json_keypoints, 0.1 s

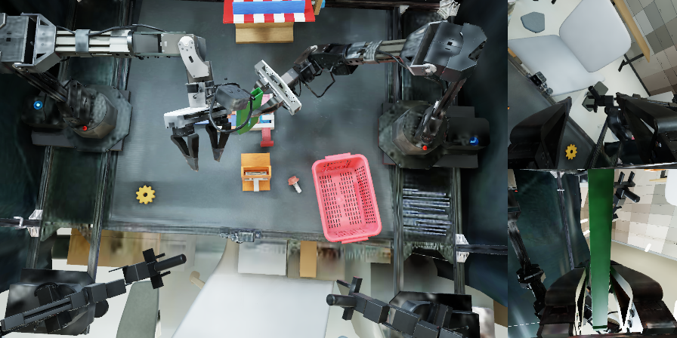R -16 10 212, -67 74 -5, -74 -67 1, 17. L -173 84 342, -89 -17 -42, -44 55 71, 58. Camera -311 -21 1048, 18 1 -98, 6 -100 0
{"right": {"points": [64.2, -78.4, 218.0, -2.7, 22.7, 211.3, -30.2, -2.4, 211.8]}, "left": {"points": [-66.1, 105.0, 392.5, -190.3, 105.7, 370.2, -155.9, 62.9, 314.5]}}

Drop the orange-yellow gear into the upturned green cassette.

{"right": {"points": [64.0, -78.6, 218.2, -8.4, 17.4, 211.3, -24.6, 2.8, 211.6]}, "left": {"points": [-105.9, 116.0, 352.1, -225.8, 126.7, 313.7, -183.7, 95.2, 254.8]}}
